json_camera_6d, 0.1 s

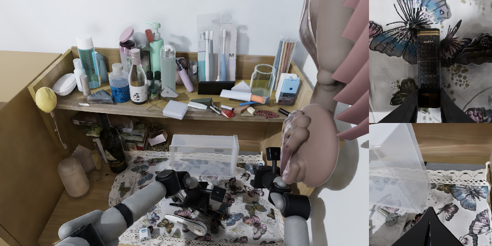R 255 164 851, -24 -22 95, 97 5 25, 0. L 75 311 845, 42 79 45, -37 60 -70, 22. Camera 803, 2 -76 -65
{"right": {"position": [0.255, 0.164, 0.851], "rotation": [0.101, -0.975, -0.198, 0.967, 0.049, 0.251], "gripper": 0.000}, "left": {"position": [0.075, 0.311, 0.845], "rotation": [0.827, -0.126, -0.547, -0.374, 0.605, -0.703], "gripper": 0.022}}

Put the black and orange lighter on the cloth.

{"right": {"position": [0.255, 0.164, 0.851], "rotation": [0.101, -0.975, -0.199, 0.967, 0.049, 0.250], "gripper": 0.000}, "left": {"position": [0.067, 0.285, 0.830], "rotation": [0.836, -0.149, -0.528, -0.344, 0.607, -0.716], "gripper": 0.008}}
